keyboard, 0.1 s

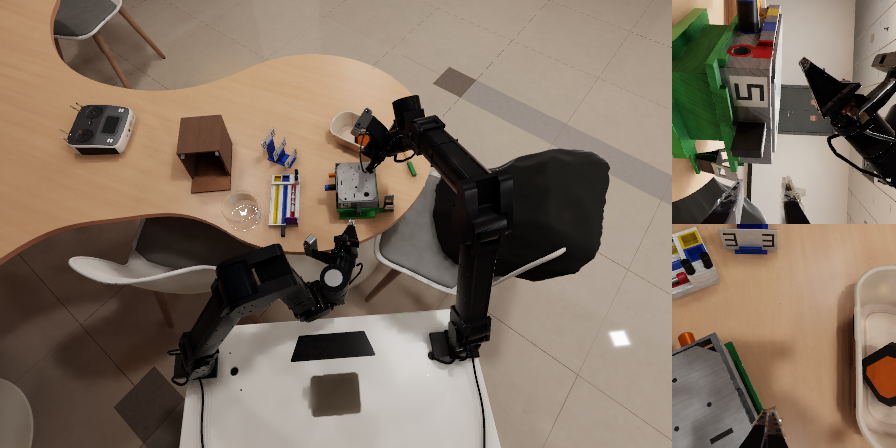R 64 795 638, -62 71 33, 47 0 88, 0. L 30 830 427, 23 3 97, 2 -100 3, 20. Camera 927, -1 88 47, 100 1 0

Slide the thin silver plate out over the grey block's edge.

R> a5 f8 w2 L> x1
